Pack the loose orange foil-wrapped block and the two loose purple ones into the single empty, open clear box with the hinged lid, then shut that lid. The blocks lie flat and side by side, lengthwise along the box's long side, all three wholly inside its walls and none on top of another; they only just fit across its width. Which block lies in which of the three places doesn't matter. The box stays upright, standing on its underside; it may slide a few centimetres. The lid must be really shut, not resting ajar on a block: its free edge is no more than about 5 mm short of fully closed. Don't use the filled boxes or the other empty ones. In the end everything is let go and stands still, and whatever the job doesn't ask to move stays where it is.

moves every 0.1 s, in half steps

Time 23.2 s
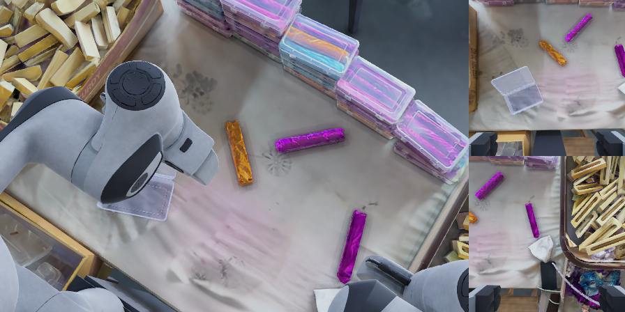C574 R567729256500600499584499446079e506643159 L468728317500600501583500445079e406645219

R499504506 L491500504
R497508513500498500500 L480498510
R494538532500494500500 L450496524
R490568553500490500500 L422494538
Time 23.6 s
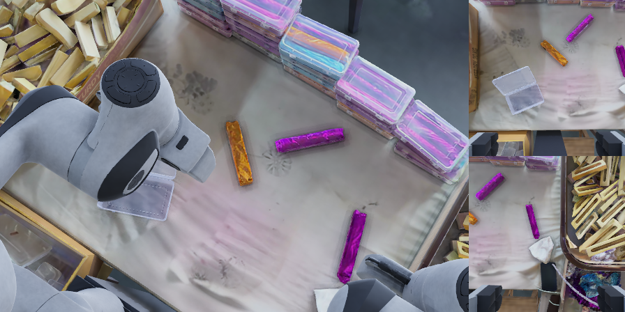C574 R567730258501600500585499447077e507643161 L465727319501600501584500445078e406645219

R485626575500484500500 L385492556
R479676588498480502500 L360490565
R476718593497480505500 L345488572
R476744595495478505500 L337488574
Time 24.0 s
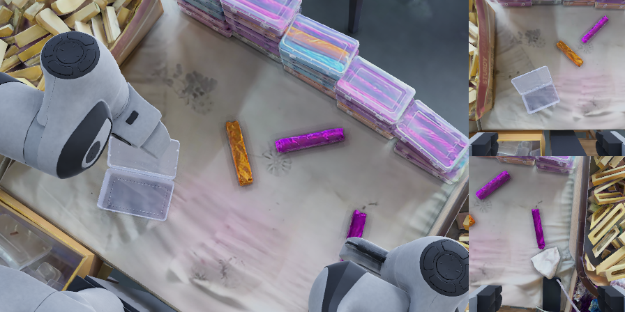C574 R565751269503600502589499455077e517639179 L446726329502600502584500446078e406645218

R479754596493480506500 L338488576
R480760600493478506500 L338490578495504505500
R485760597495480505500 L341494581495504505500
R490760592495480503500 L343496583493504506500
